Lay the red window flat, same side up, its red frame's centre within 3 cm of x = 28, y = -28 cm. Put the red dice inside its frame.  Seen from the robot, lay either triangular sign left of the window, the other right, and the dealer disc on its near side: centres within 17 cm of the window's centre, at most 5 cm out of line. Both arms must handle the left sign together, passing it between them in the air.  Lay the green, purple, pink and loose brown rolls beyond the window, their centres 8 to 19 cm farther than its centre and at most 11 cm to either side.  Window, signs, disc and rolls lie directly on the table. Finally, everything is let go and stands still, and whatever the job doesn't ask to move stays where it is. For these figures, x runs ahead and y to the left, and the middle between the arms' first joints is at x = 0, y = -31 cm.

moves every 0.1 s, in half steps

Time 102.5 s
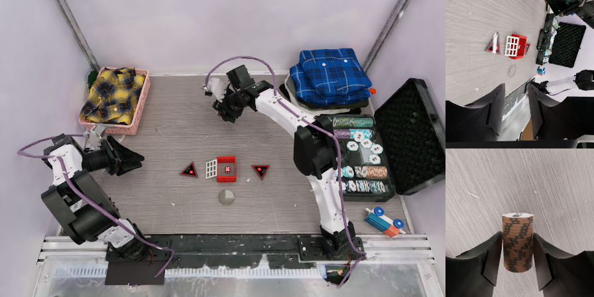C560 R495718409444576533531482593039 L430702353571546553544412518033

R413536440498416496490
R443560442491438496490
R464566455488460499490
R470560470490474503490
R470558477492482507490
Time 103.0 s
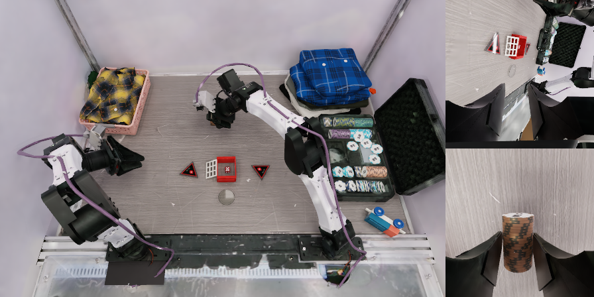C560 R489724404442579519505481598039 L430702353571546553544412518033

R470566477491484508490
R468566479491486508490
R466558482492486511490
R464548485493488512490
R465544484492488511490
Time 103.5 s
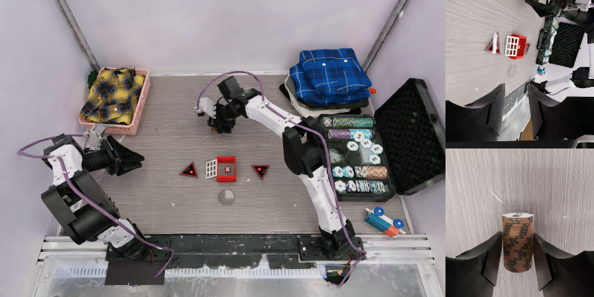C560 R490731404442579518504481598039 L430702353571546553544412518033

R468540483490488510490
R469534482491488508490
R470530480491488508490
R470528480491488508490
R471526478491488508490
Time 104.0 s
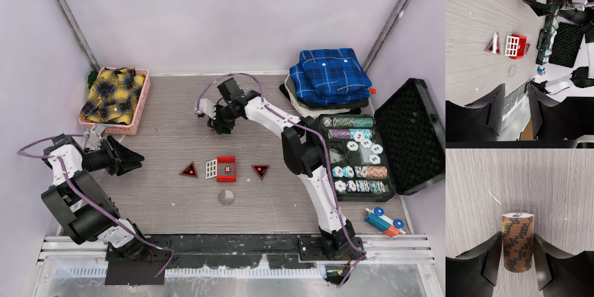C560 R489733404441579518503480598039 L430702353571546553544412518033

R471526478488488509490
R473524480490488507490
R479518482491490506490
R483502490496494505490
R489494494
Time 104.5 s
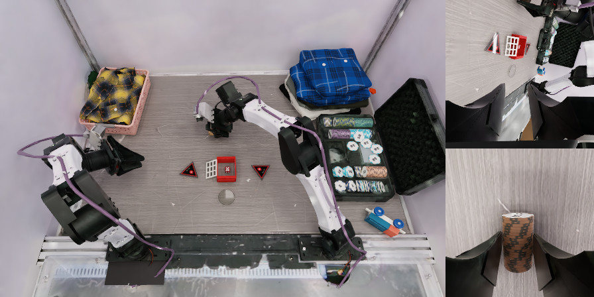C560 R486737402438578512499484599039 L430702353571546553544412518033

R492496497
R497496500
R503496502
R505496504
R505496504
R505496504
R505496504
R505496504
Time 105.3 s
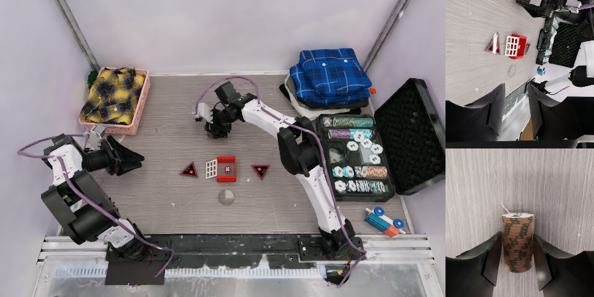C560 R485736401437577511498485599039 L430702353571546553544412518033

R505496504
R503498502
R503498502
R503498502500502500519
R503498502500502500519
R503498502500502500516
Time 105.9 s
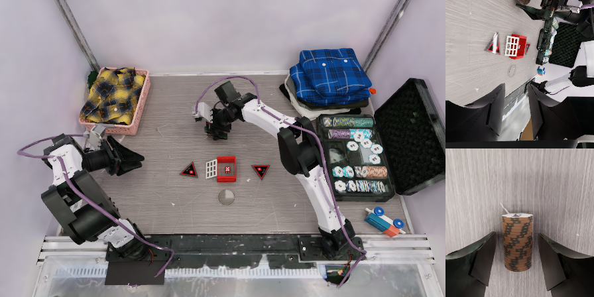C560 R485736401437577511498484599056 L430702353571546553544412518033

R504502501
R503502500
hold
hold
R503502500
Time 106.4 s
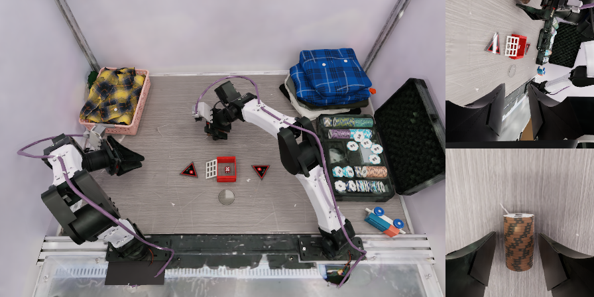C560 R485736401437577511499485599056 L430702353571546553544412518033

R503500500
R510482497
R515464496
R525432494
R532402491
R536378495
R538370493
